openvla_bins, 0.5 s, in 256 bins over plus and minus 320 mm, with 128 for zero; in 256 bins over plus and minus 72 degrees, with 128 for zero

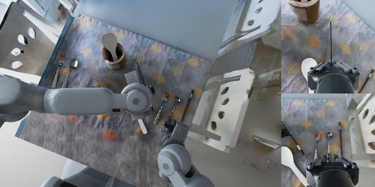R 140 117 812, 16 -27 95, 93 36 -5, 19. L 25 -14 836, 13 -11 98, 94 -31 -16, 5. Camera 893, 0 -13 -99

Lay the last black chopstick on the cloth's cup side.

115 123 130 127 127 113 81 100 147 125 127 127 139 0
